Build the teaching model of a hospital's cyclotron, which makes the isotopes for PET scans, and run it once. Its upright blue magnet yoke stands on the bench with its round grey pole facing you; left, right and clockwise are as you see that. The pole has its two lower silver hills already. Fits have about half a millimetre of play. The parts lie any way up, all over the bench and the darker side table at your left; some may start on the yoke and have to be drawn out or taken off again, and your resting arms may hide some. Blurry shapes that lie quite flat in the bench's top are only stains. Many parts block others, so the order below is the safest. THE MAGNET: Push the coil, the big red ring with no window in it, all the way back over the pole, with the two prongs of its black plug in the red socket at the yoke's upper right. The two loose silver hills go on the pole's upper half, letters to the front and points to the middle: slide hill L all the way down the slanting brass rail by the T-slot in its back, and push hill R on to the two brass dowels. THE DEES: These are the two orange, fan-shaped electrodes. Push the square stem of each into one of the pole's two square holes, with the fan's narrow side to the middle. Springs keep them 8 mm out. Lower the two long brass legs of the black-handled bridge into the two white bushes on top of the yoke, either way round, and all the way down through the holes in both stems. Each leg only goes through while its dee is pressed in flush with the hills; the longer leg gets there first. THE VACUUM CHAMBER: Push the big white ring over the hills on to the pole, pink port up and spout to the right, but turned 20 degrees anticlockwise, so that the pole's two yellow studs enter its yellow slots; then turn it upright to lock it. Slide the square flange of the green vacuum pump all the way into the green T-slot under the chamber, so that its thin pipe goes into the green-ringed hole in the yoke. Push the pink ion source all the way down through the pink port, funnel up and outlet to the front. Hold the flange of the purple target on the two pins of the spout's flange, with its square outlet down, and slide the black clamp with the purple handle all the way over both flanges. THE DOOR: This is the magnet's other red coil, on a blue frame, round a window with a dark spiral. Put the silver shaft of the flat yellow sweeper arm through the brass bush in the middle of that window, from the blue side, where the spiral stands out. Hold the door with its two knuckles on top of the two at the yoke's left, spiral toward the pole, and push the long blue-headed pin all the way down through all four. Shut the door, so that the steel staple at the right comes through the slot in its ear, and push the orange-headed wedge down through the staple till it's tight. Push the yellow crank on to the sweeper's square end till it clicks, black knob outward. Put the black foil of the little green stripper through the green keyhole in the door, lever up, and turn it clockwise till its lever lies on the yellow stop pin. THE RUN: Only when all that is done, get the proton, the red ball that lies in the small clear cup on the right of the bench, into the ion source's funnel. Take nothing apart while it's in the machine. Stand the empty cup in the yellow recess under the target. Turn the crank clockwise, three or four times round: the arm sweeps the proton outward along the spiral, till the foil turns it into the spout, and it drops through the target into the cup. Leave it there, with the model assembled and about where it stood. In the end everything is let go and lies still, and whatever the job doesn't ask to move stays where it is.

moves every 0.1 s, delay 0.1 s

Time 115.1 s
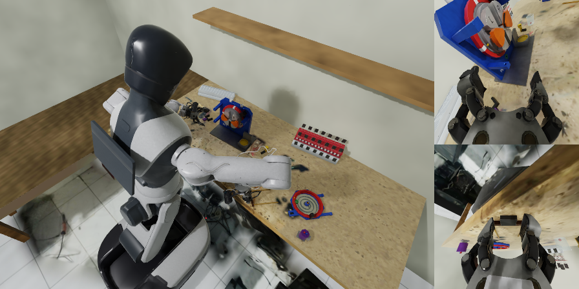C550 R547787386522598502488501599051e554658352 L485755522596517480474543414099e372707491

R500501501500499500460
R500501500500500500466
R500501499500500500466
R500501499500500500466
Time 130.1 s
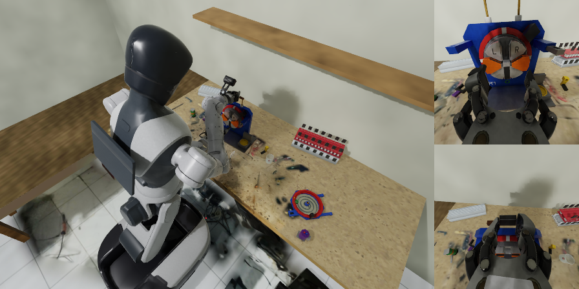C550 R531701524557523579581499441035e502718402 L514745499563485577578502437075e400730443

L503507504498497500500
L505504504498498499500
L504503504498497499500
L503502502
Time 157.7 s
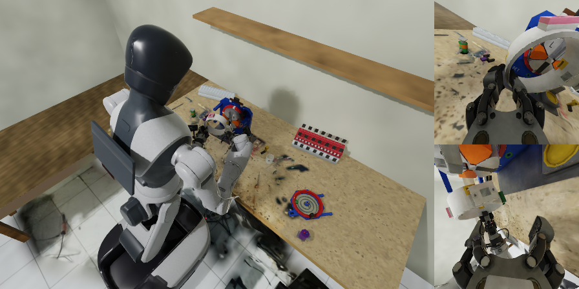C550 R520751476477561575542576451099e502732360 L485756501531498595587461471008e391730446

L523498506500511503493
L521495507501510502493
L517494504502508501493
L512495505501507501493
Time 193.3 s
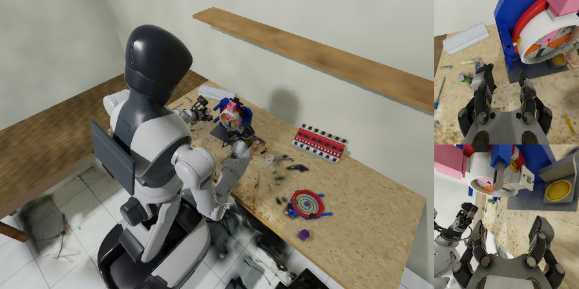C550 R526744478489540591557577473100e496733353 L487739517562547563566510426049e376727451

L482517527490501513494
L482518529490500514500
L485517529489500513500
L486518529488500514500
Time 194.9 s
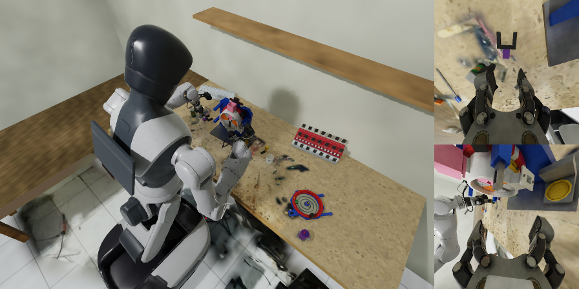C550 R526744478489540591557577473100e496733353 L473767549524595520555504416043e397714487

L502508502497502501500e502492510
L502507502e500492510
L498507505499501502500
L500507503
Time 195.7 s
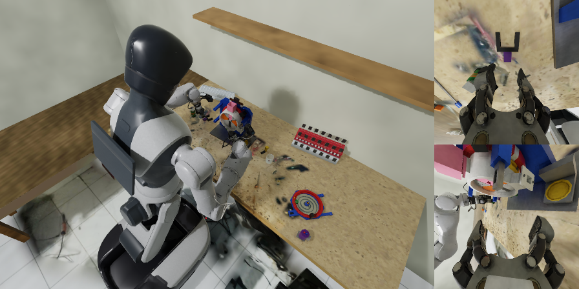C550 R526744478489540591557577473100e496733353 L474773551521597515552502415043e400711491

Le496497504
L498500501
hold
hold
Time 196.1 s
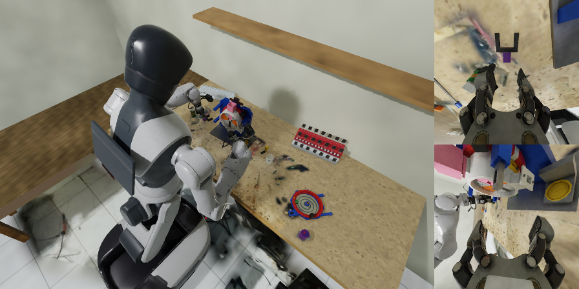C550 R526744478489540591557577473100e496733353 L474773551522597515552501414043e400710492

hold
L502508501
L504516502
L503511501
L503509501
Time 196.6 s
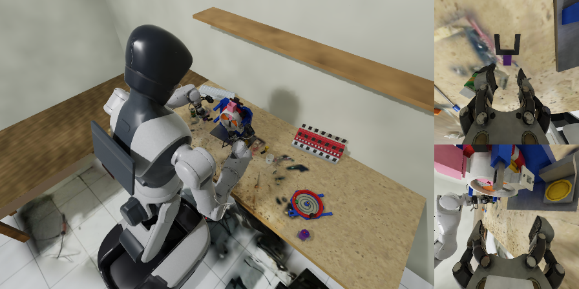C550 R526744478489540591557577473100e496733353 L474777551522597514552501415043e401710492

L504510502500501501500
L503512501
L503506501
L502505501
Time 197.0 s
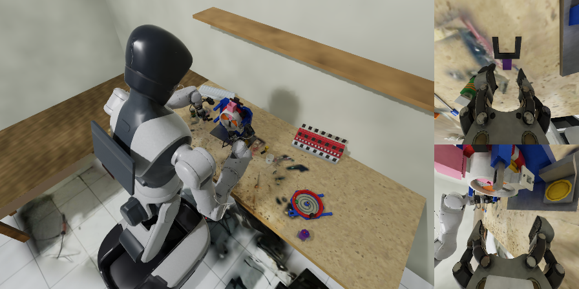C550 R526744478489540591557577473100e496733353 L476781552521597514551501414043e404709492

L502506501
L502507500
L502507501
L503507501
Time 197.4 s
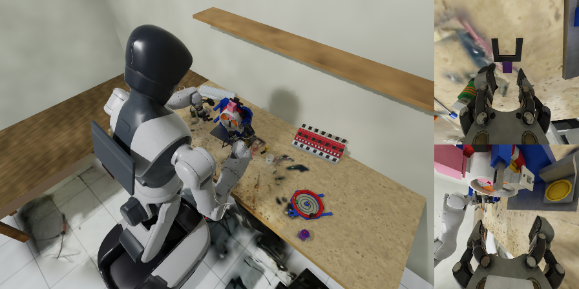C550 R526744478489540591557577473100e496733353 L476783552521597514551501414043e406709492

L502505501
L501502500501501500460
L501500500501501500460
L500500500500500500471
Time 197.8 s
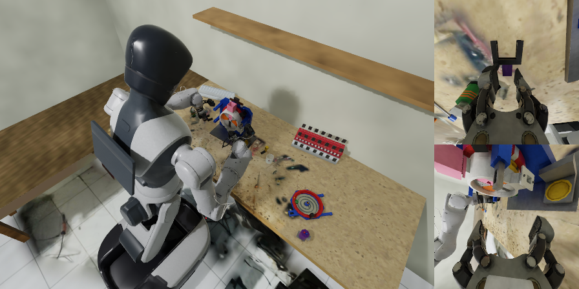C550 R526744478489540591557577473100e496733353 L477785552521597514551502414024e407708492

L499501500500500500482
L500500500500500500482
L500500500500500500482
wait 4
R500499486503500500471 L500485500
R499498472505499501471 L500471500
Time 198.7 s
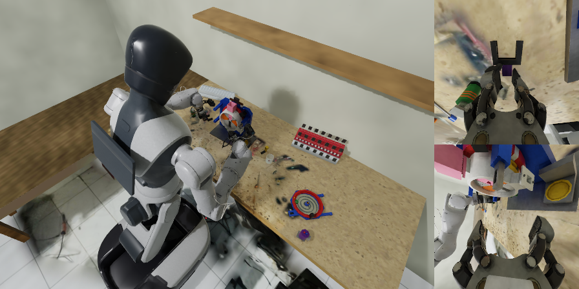C550 R526743477488539591557578475094e496733352 L477784552520597514551502414019e406708492

R500499465505499501460 L502463500500501496490
R499497465505499500466 L501464497499502493490
R497494466505499500475 L498469489498503491490
R496492467505499500489 L499472482498504489490
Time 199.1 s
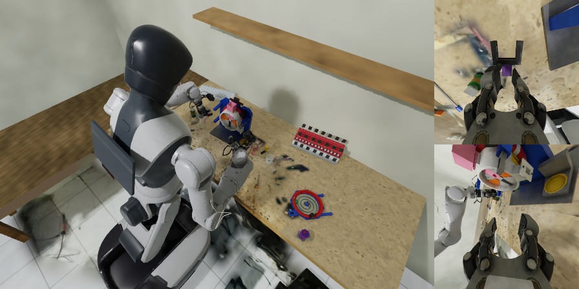C550 R525741464486530594557580483045e491731342 L477770551527595512549497413019e400709493

R498496480 L499477476498504490490
R500501493 L499480473499504491490e468503497
L501483470499504492490e469500497
L500486469500504494490
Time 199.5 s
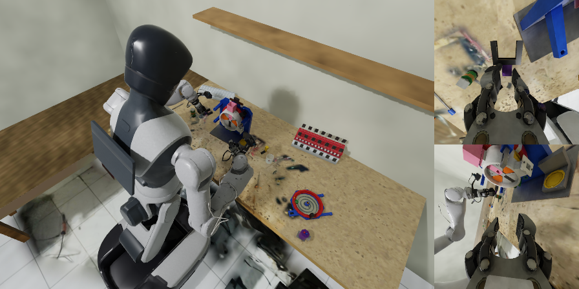C550 R524740458485527595557581486038e488730335 L477760541541591508543488411019e388712490

L504488466500503495490
L505489466499502495490
L508490466499503494490e483500495
L508492467500503495490e484498497
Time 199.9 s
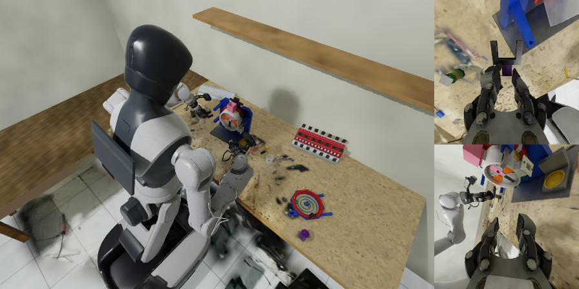C550 R524740458485527595557581486038e488730335 L479755527549587505538484409019e381713487

L509495466501503496490
L512496465500503496490
L513497466500502496490
L515497467500502496490
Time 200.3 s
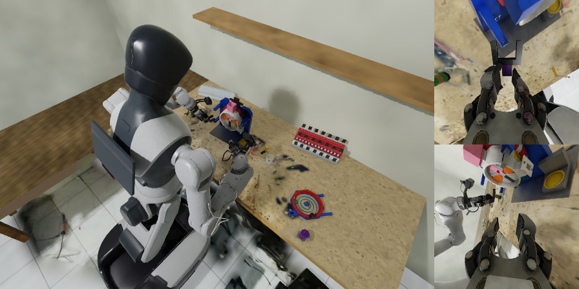C550 R524740458485527595557581486038e488729335 L483753514554584504534483408019e377714484

L516498466499503496490e500504494
L517499466500502496490e502504495
L517500467500502496490
L518500467500503496490
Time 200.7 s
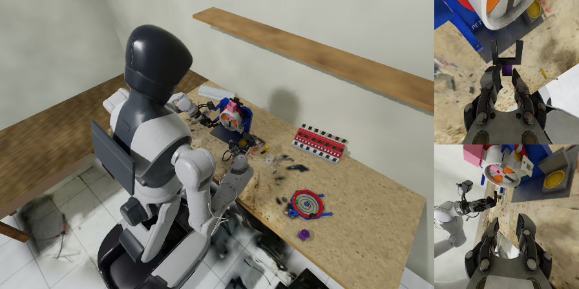C550 R524740458485527595557581486038e488729335 L490752501559581503531481407019e378717481

L519500468500502496490
L520501468499502496490
L520501468499502496490
L520501470499502496490
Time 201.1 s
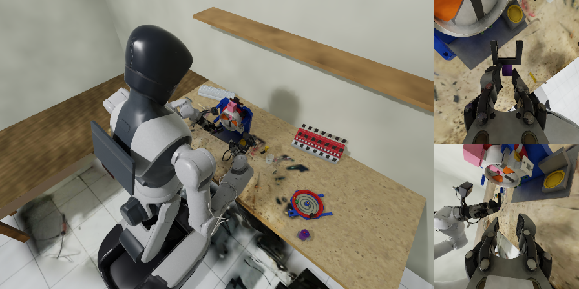C550 R524740458485527595557581486038e488729335 L497753489564577501527479406019e381720477

L512500481499502498490
L511500484499501498490
L514500484500501496490
L514500482499502496490
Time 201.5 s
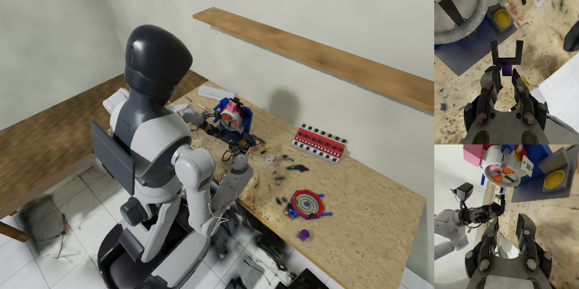C550 R524740458485527595557581486038e488729335 L503753480567574499524477406019e384722474

L507501489
L507499493499500498490
L509498493499501496490
L508499493498501496490
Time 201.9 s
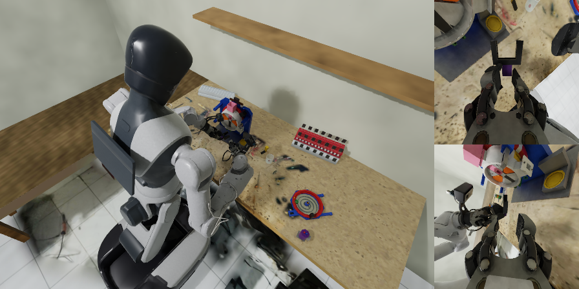C550 R524740458485527595557581486038e488729335 L507752476570571497521475405019e386723472

L506500494498501497490
L506499495
L506499495499500498490
L506498495499500497490e503503492
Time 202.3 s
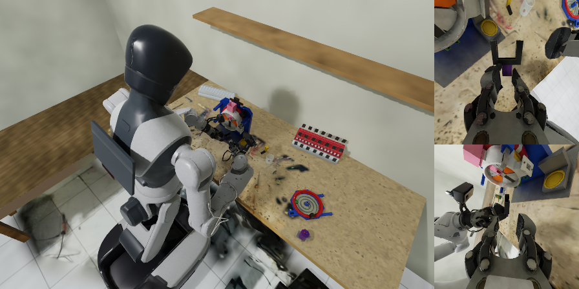C550 R524740458485527595557581486038e488729335 L509752473573569494519472406019e387724471

L506499495499501497490
L504500497
hold
hold
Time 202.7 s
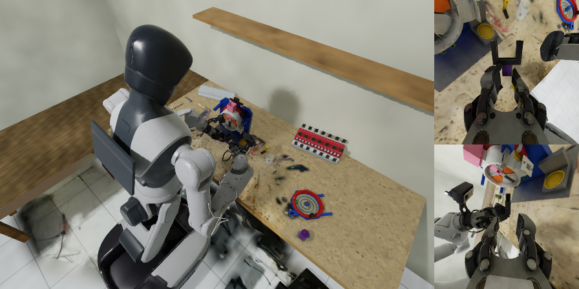C550 R524740458485527595557581486038e488730335 L511752472574566493517471406019e388725469

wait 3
R499502507
R497505514499501499500
R496506518
R495505519
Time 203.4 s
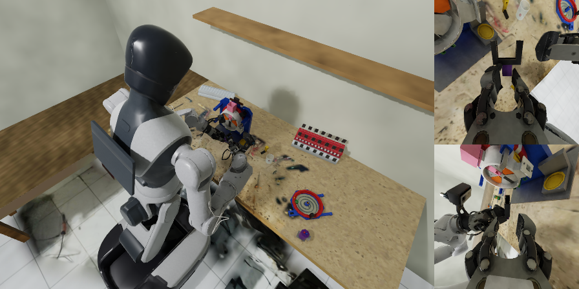C550 R524741461486528595558580485038e489730337 L511752472575566493517471406019e388725469

R497504512
R497504510
R498505512
R497504512
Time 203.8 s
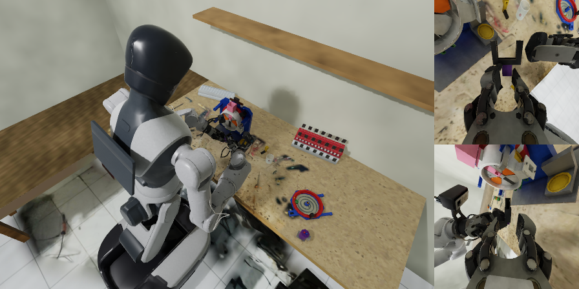C550 R523742465486528595558580485038e489731341 L511752472575566493517471406019e388725469

R498502507
R499502506
R499503507
R498503508
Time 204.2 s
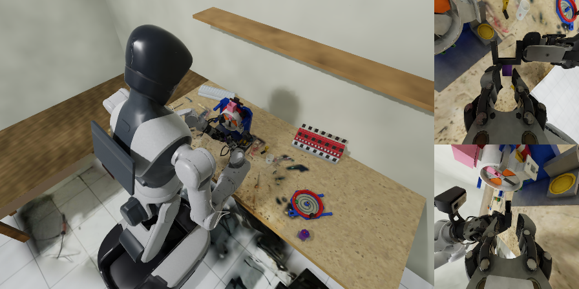C550 R522743469486528595558580485038e489732344 L511752472575566493517471406019e388725469

R498503508
R498503508
R499503506
R499502503500500500463
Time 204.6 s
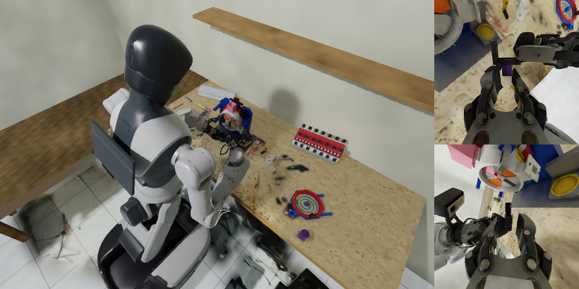C550 R522744471486528595558580485038e490732345 L511752472575566493517471406019e388725469

R499501502500500500463
R499501501500500500477
R498501501500500500486
R498501501500500500486
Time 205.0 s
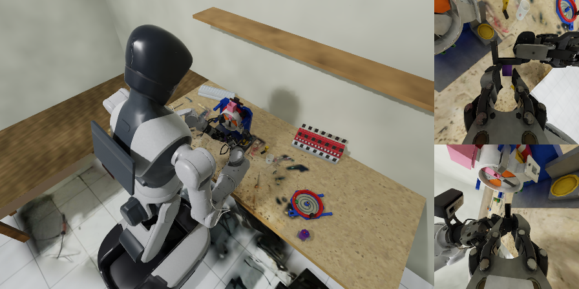C550 R522744472487528595558580485015e490732346 L511752472575566493517471406019e388725469

R499501501500500500486
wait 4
L500500500500500500514
L500499500500500500511
L500499500500500500509
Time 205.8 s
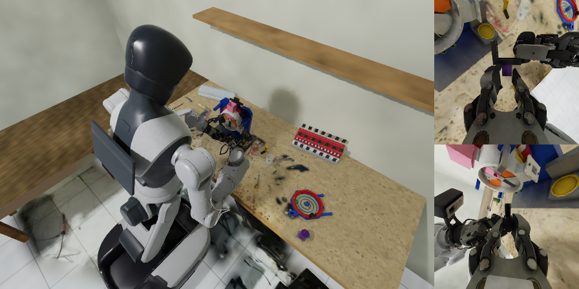C550 R521744472487528595558580485015e490733346 L511752472575566493517471406024e387725469

hold
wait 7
R501501503496501507490 L490492502
R502502505492502513490 L480484504
R502498505496502509490 L485488504
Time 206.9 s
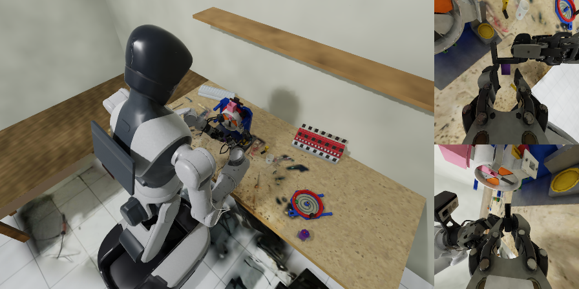C550 R522746472485532594552583480015e490733347 L509749472575566493517471406029e386724469

R503498507496502509490 L487491503500498498500
R503502508493502512490 L485490502500497497500
R503499508495501509490 L487492502500498498500
R503499509495502510490 L490496502499495493506
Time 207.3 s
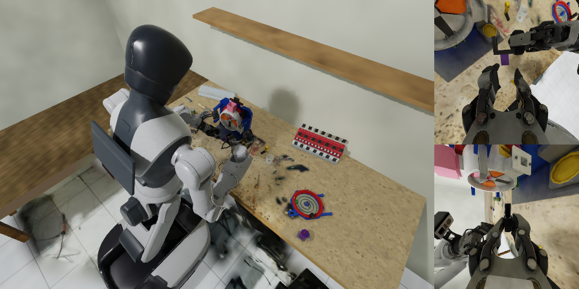C550 R523746475483537591539588471015e492733353 L503745473576564495519470406029e379723468

R504501510492503514490 L490499503498492487506
R503500510492503515490 L486506501498491487507
R503498508493502513490 L488507501499492489500
R502499506496501509490 L491506499499494492500
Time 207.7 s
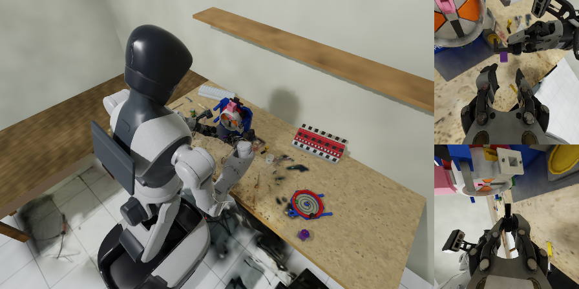C550 R525747478478544587520589460015e495733359 L500744475587549503523465409036e369723461

R502498504499501504490 L493505500499494492500
L493505501499493490500
L494507500498494492500
L496507500498493491500
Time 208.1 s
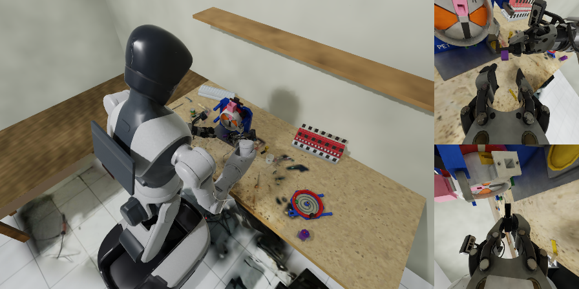C550 R525747479476545586515589457015e496733362 L497745475592536511526460412037e363722453

L499505502499491487500
L499507499499495493500
L499507497
hold
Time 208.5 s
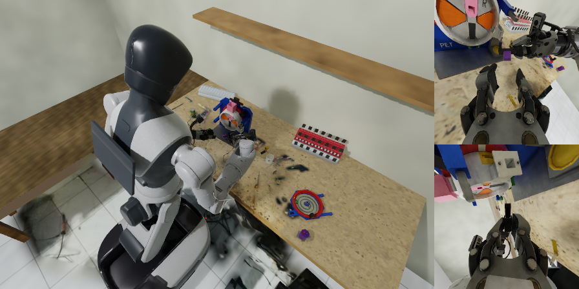C550 R525747479476545586515589457015e496733362 L497747475595525519529456415037e361723447

hold
L507502501
L515504502
L519503503499501500500
L519503503
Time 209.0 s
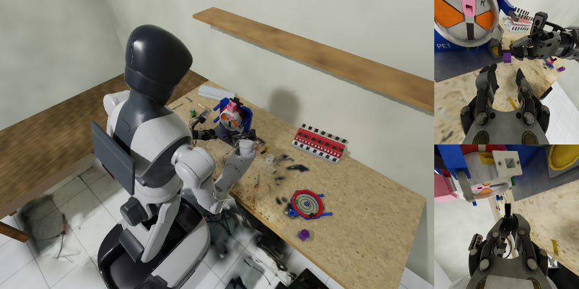C550 R525747479476545586515589457015e496733362 L500748476595525519528456415037e365724448

L511501502
L510502501
L511503502
L512502502
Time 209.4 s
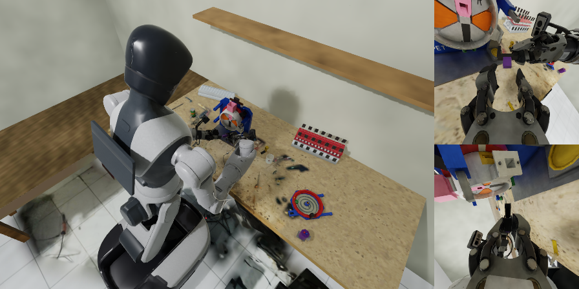C550 R525747479476545586515589457015e496733362 L505749477595526518528455415037e370726449

L507501501
L505501500
L506502500
L508502500
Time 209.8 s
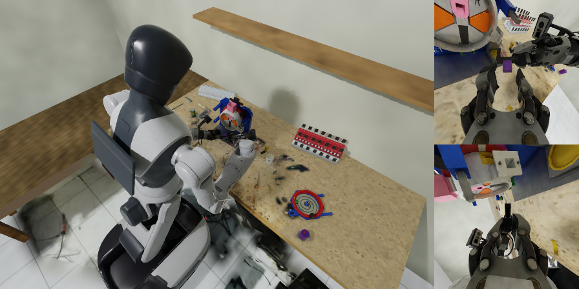C550 R525747479476545586515589457015e496733362 L508750478595526518528455415037e373727449

L508501501
L507501501
L505501501
L502500500500501500462
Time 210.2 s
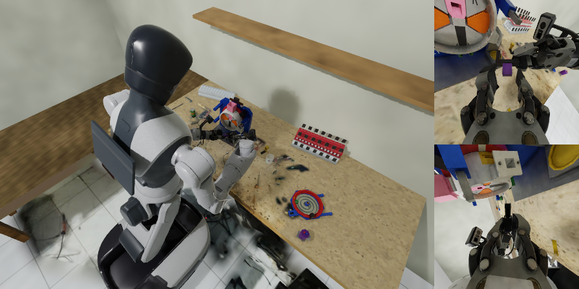C550 R525747479476545586515589457015e496733362 L511750478595526518528455415037e375727450

L501500499500501500462
L500500500500500500476
L500500500500500500480
L500500500500500500480
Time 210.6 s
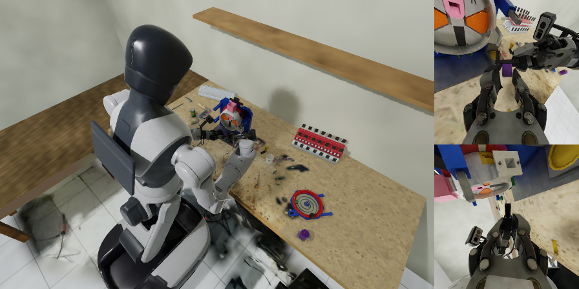C550 R525747479476545586515589457015e496733362 L511750478595526517528455415021e376728450

L500500500500500500480
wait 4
R500500500500500500514
R500500500500500500511
R500500500500500500508
hold
hold
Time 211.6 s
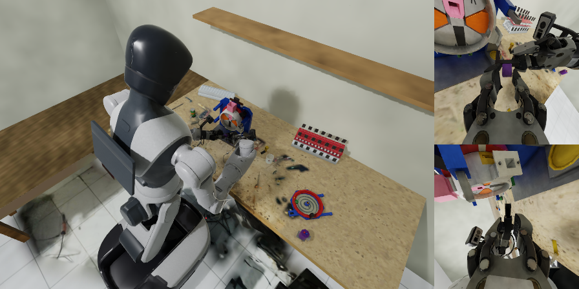C550 R525747479476545586515589457025e496733361 L512750478595526517528455415021e376728450

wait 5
R504493488
R507487476
R512486469499501497500
R511487468497502496500
R511490467496503494506
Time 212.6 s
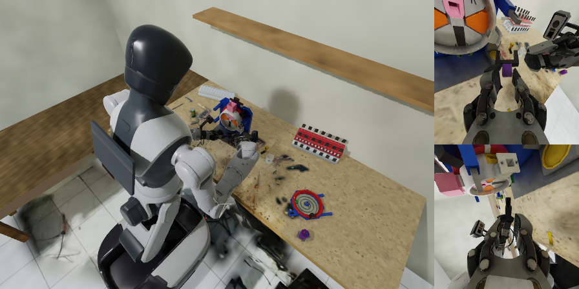C550 R528742471477546586515589456025e497733355 L512750478595526517528455415021e376728450

R512493466495504492506
R513497465495505492507
R513498466495504492505
R513501465494504493506
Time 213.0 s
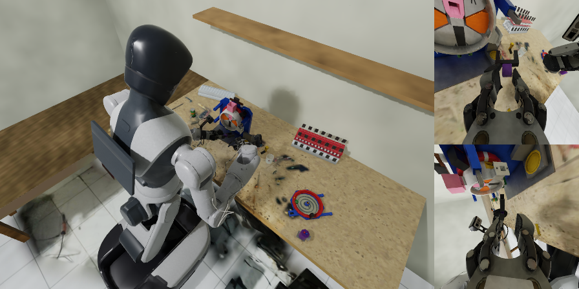C550 R533739458487553584521584450033e496731345 L512750478595526517528455415021e376728450

R513502466495504493505
R513503466495504493505
R513503466495504492500
R513503466495504492500
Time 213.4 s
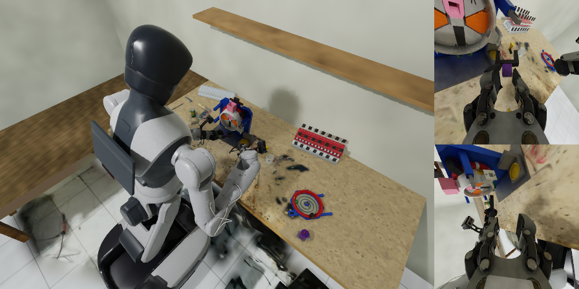C550 R538739444498559581526578443039e494729335 L512750478595526517528455415021e376728450

R513504465495504493500
R514505466495504493506
R514505466495504493506
R514505466495504494505
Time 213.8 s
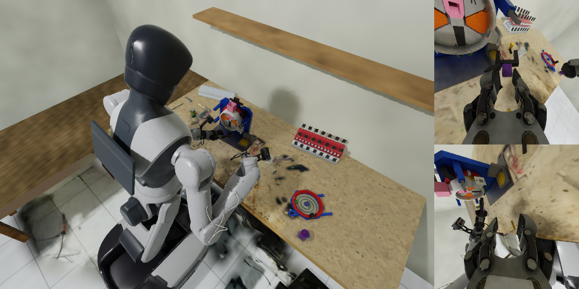C550 R543741431509564576530572437043e490725326 L512750478595526517528455415021e376728450

R514505466495504494500
R514505467495504493500
R514506467495504493500
R514507467495504494500
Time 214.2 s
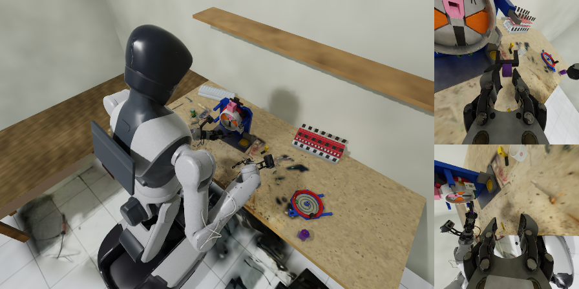C550 R549743418519567571533564431046e485721319 L512750478595526517528455415021e376728450

R514507467495504494500
R514506467496504494508
R513506467496504494508
R514507467495504494507
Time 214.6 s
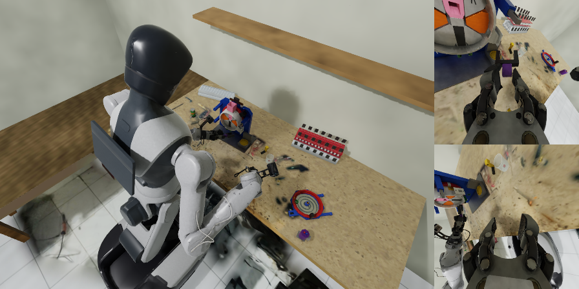C550 R555745406529569566534557425051e478717315 L512750478595526517528455415021e376728450

R514508467495504494500
R515509466495504494500
R515509466495505494500
R515509467495505494500
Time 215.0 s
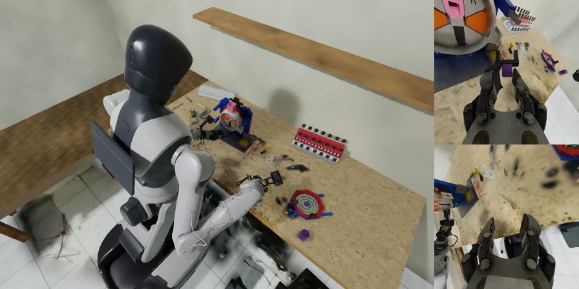C550 R561748393539570560535549420056e473714312 L512750478595526517528455415021e376728450

R515509467495504494500
R515510467495504494506
R515510467495505494506
R515510468496505495505
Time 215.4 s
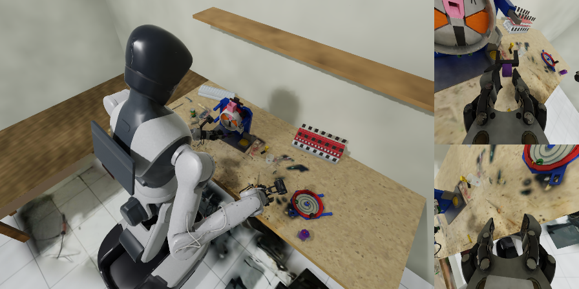C550 R568751381550569553535540415060e468712311 L512750478595526517528455415021e376728450

R516510468496504495500
R516510468495504494500
R516510468495504494500e493502504
R516511469495504494500e495503505
